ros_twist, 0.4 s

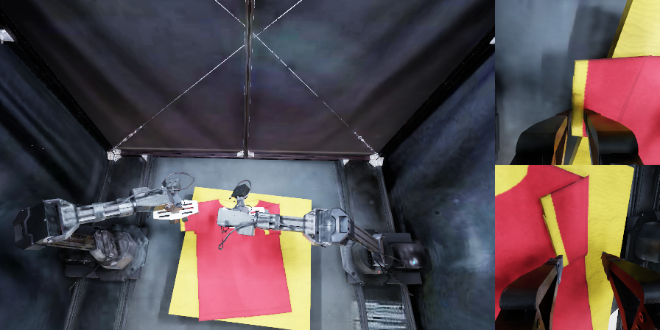R 97 -70 144, 17 -63 -76, 1 -77 64, 40. L 107 235 100, 0 0 -100, 18 -98 0, 11. Camera -170 5 1137, 44 -1 -90, 2 -100 2

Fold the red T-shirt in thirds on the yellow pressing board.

right_twist: {linear: {x: -0.143, y: 0.078, z: 0.086}, angular: {x: 0.40, y: 0.40, z: 0.82}}
right_gripper: {position: 0.040}
left_twist: {linear: {x: -0.001, y: -0.022, z: 0.048}, angular: {x: 0.33, y: -0.12, z: -0.04}}
left_gripper: {position: 0.000}
